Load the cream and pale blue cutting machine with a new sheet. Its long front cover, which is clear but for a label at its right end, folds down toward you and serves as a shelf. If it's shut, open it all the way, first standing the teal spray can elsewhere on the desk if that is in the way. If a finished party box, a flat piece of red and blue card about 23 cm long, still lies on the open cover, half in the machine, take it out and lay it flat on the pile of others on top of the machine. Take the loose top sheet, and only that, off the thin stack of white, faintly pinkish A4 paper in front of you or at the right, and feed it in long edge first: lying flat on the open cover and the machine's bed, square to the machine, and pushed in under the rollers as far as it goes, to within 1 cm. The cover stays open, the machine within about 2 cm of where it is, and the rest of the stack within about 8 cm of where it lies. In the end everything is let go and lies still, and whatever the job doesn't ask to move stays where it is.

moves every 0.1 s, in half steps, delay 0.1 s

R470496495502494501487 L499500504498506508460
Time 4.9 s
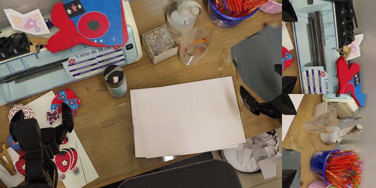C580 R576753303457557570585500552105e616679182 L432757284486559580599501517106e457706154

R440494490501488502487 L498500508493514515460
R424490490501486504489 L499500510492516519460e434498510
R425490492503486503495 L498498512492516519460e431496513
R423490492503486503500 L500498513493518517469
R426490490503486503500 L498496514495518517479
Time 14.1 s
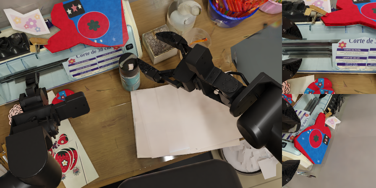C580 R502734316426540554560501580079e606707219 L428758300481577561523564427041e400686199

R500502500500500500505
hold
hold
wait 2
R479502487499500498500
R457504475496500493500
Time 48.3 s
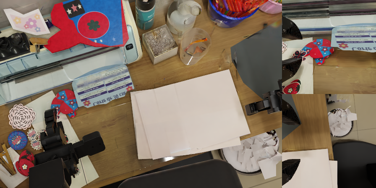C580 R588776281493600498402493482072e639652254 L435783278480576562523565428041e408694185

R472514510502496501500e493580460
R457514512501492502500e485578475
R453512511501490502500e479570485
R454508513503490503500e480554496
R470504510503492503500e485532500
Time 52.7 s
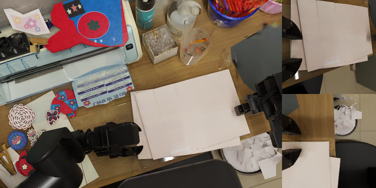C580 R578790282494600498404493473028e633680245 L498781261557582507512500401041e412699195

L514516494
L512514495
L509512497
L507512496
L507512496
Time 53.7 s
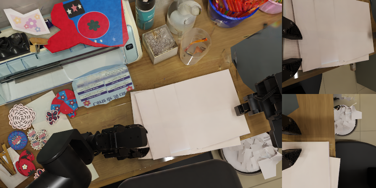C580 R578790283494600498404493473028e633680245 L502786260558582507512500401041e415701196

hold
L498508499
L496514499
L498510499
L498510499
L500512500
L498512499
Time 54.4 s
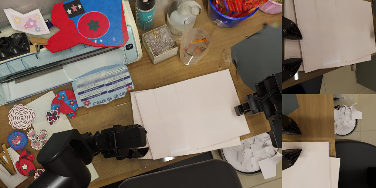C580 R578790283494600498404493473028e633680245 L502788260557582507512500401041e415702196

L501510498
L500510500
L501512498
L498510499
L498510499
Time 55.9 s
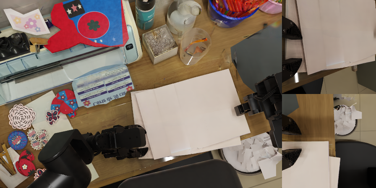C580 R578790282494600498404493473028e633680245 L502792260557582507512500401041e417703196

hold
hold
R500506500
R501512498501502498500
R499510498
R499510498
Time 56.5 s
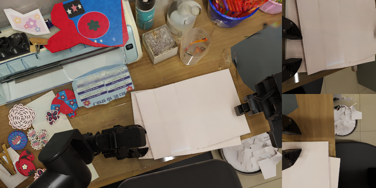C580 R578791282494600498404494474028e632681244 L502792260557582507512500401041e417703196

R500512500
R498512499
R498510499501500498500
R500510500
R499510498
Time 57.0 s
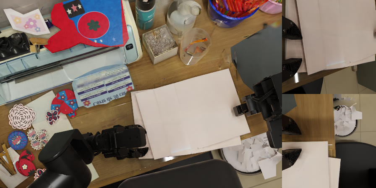C580 R578793283495600499404495474028e631682244 L502792260557582507512500401041e417703196

R501510498
R501510498
R500500500
hold
hold
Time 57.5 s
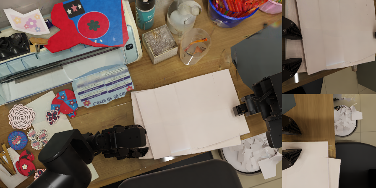C580 R578794283495600499404495474028e631683244 L502792260557582507512500401041e417703196

hold
R500500500500500500472
R500500500500500500472 L498504499
R502500501500500500481
R506500502501500498492 L496504499
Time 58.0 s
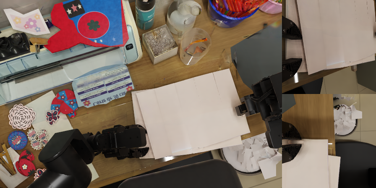C580 R578794282494600498404494474009e631683244 L502792260558581507512500401041e417703196

R504500501501500498492 L496502499
R504500501500500500492 L496502499
L496504499
L496504499
L496502499
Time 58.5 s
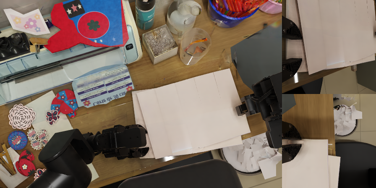C580 R578794282495600498404494474009e631683244 L502792260558581507512500401041e417703196

L496502499
L496504499
L496504499
L496502499
L496502499
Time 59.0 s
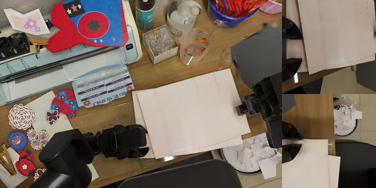C580 R578794282495600498404494474009e631683244 L502792260558581507512500401041e417703196

R500496500 L496504499
R501492498 L496504499
R499488496 L494502498
R500488494 L494502498
R498492493 L494504498
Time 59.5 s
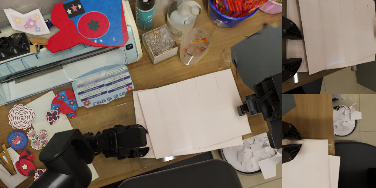C580 R579792282495600498404495474009e632682244 L502792260558581507512500401041e417703196

R499496489 L494502498
R498498485 L494502498
R499500483 L494502498
R499500483 L496502499
R497498482 L496502499
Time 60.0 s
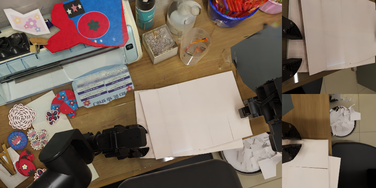C580 R580792280495600499403495474009e633680243 L502792260558581507512500401041e417703196

R497498482 L496502499
R496500480 L496502499
R496500478 L496502499
R496500478 L496502499
R494498477 L496502499
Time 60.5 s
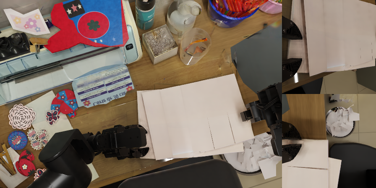C580 R581791278496600499403496475009e634678242 L502792260558581507512500401041e417703196

R494498477 L496502499
R494500477 L496502499
R493500475 L496502499
R493498475
R493498475
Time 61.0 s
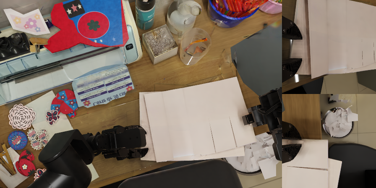C580 R582791275496600499403496475009e636676241 L502792260557582507512500401041e417703196

R493498475
R492500477
R493498483
R493498481
R493498481
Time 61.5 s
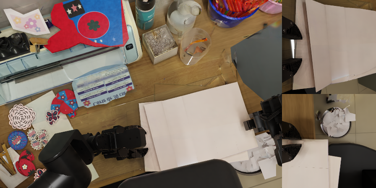C580 R583792271496600499403496474009e637674239 L502792260557582507512500401041e417703196

R493498481
R491498487
R490498491
R489498495
R489498495
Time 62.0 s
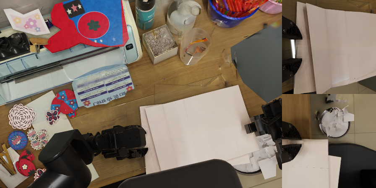C580 R584792269496600499403496474009e637673239 L501792260557582507512500401041e417703196

R489498495
R489498495
R493498496
R495498496
R496500499
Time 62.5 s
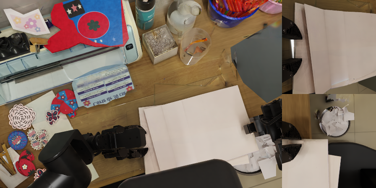C580 R583791268495600498404495474009e637673239 L502792260557582507512500401041e417703196

hold
hold
hold
hold
L494482498500498500484
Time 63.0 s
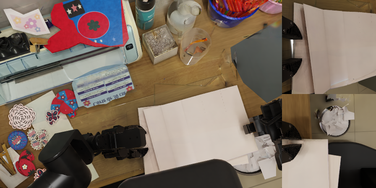C580 R582791268495600498404495474009e637673239 L502792260557582507512500401041e417703196

L486464498498496499484
L485468500493482502488
L487478502488470507500
R496500505 L494484498486468506500
R494500513 L499486504486468504500
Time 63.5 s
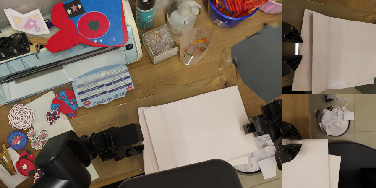C580 R582791268495600498404494474009e637673239 L498787260553584510527494404026e416702193

R494500519 L497490503486468504500
R494498521 L497490503486466506500
R494498521 L496490505486466506500
R494500521 L499490504486466504500
R494500521 L494490505486466504500
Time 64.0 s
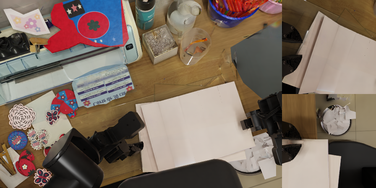C580 R580791272494600498404494474009e636676240 L496785261544589514555485418026e425708191

R494500521 L497492503486466506500
R494500521 L496492505486466506500
R494500521 L499492502486466504500
R492500521 L497500503492468500500
R496500513 L501502502497482497500
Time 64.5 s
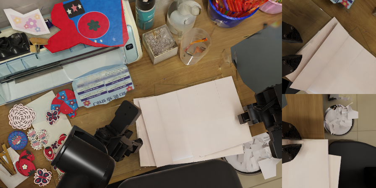C580 R578791276495600498404494474009e634679242 L494783262536592515577480440026e438714189

R500500506 L499504498498494499500
hold
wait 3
Le502500499
L504502501e502500499
L510504501502498501500e502500499
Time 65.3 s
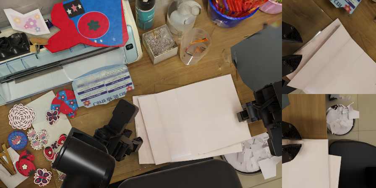C580 R578791277494600498404494474009e633680242 L494783262535592516580479444025e442715187

L511506505e501500498
L512506510504496499500e501500498
L515506513506494500500e501500498
L515506513506494500500e502500499
L517506513504492499500e502500499
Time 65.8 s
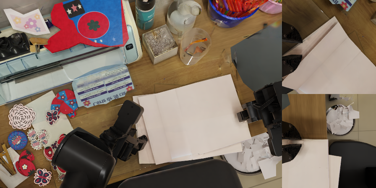C580 R578791278495600498404494474009e633680242 L498785264534592521582482446026e443715187

L519504514505488497500e504500499
L518500516505486497500e504500499
L515500513504484499500e504500499
L515498513502482499500e504502499
L511498512500480500500e506502502
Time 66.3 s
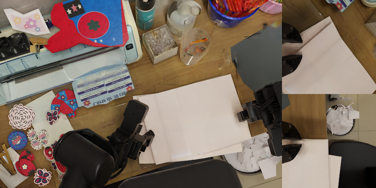C580 R578791278495600498404494474009e633680242 L502785267532590529588483455025e444715187

L507496511500478500500e506502502
L502494509498476501500e504500499
L495496503495476503500e504502499
L492496500493476502500e504502499
L487498494489474501500e504500499
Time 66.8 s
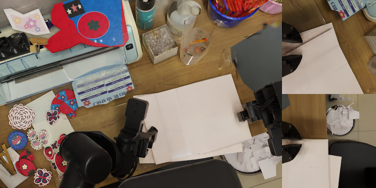C580 R578791278495600498404494474009e633680242 L503784269524591532595484474025e445715187

L484498489487474502500e504500499
L481498486486476504500e504500499
L482498482486480504500e504500499
L481500480484482504500e504500499
L482500478484482504500e504500501
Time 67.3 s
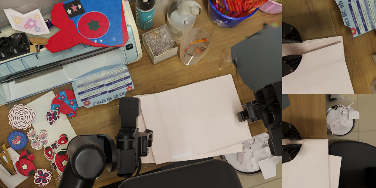C580 R578791278495600498404494474009e633680242 L499783265515596525599485496025e446715187

L483498480484484504500e504500501
L485498479486488504500e504500501
L488498484489492503500e502500501
L491500489493494502500e502500501
L493500496496496501500e500500500
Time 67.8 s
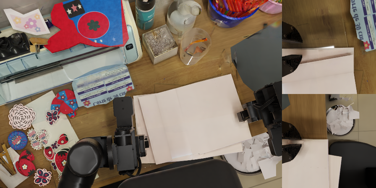C580 R578791278495600498404494474009e633680242 L495782259510598515599489508025e446716187

Le500500500
hold
hold
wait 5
L502506501
L504512501
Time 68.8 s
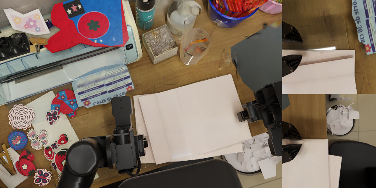C580 R578791278495600498404494474009e633680242 L495782259509599513599489510025e446716187

L506514500
L506512500e483496507
L504512499e478496510
L501514498501500502500
L504516499
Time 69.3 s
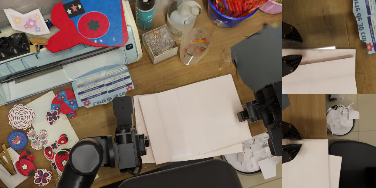C580 R578791278495600498404494474009e633680242 L496785260509599514599489510025e444715189

L507514498
L505514497
L504514499e488498511
L504514499e486498512
L502512499
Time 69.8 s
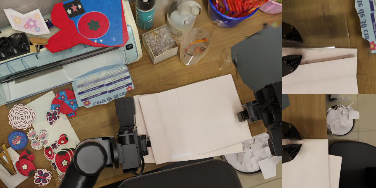C580 R578791278495600498404494474009e633680242 L497789260509599514599489510025e444715189

L502512499
L501514498
L501514498
L501512498
L500510500
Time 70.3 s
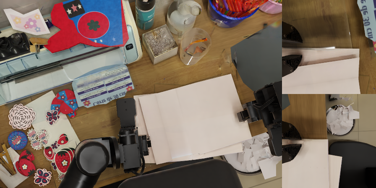C580 R578791278495600498404494474009e633680242 L497792260509599514599490510025e443715191

L500508500
L501508498e489498507
L501508498e489498509
L500500500
L500500500
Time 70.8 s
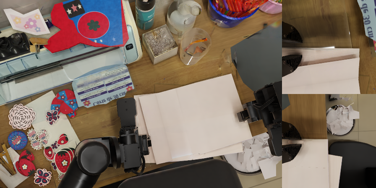C580 R578791278495600498404495474009e633680242 L497793260509599514599489510025e442715192

hold
hold
L501500498500500500475
L501500498500500500475
L498502499500500500482
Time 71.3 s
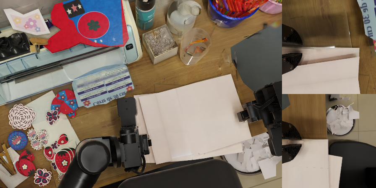C580 R578791278495600498404494474009e633680242 L498793261509599514599489510010e442715192

L496502499
hold
hold
hold
hold
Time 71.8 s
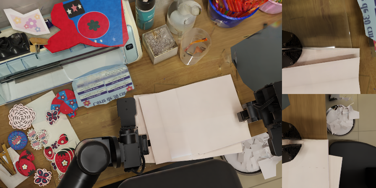C580 R578791278495600498404494474009e633680242 L497793260509599514599489510000e442715192

hold
hold
hold
hold
hold
hold
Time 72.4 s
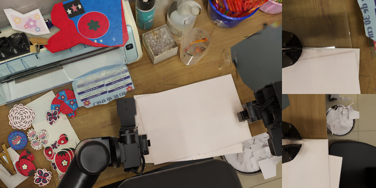C580 R578791278495600498404494474009e633680242 L497793260509599514599489510000e442715192

hold
hold
R503500490500504500492 L494478498
R508500481500508500492 L488458498
R511498476501510498492 L476442503506500502500
